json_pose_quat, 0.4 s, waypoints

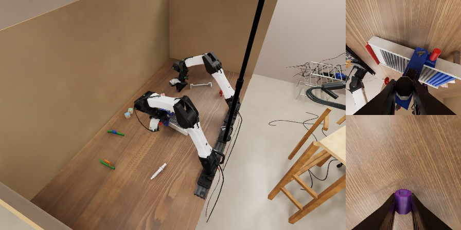R 463 -337 18, 14 21 -97, 86 -51 1, 21. L 354 103 142, -23 -51 -83, 97 -4 -24, 22. Camera -65 832 1046, 31 -62 -72, -90 -44 0
{"right": {"position": [0.463, -0.337, 0.018], "rotation": [0.057, -0.861, -0.493, -0.114], "gripper": 0.021}, "left": {"position": [0.354, 0.103, 0.142], "rotation": [0.101, 0.667, 0.686, -0.273], "gripper": 0.022}}

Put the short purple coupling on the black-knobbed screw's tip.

{"right": {"position": [0.465, -0.331, 0.053], "rotation": [0.050, -0.857, -0.498, -0.120], "gripper": 0.000}, "left": {"position": [0.348, 0.104, 0.137], "rotation": [0.111, 0.678, 0.678, -0.260], "gripper": 0.000}}
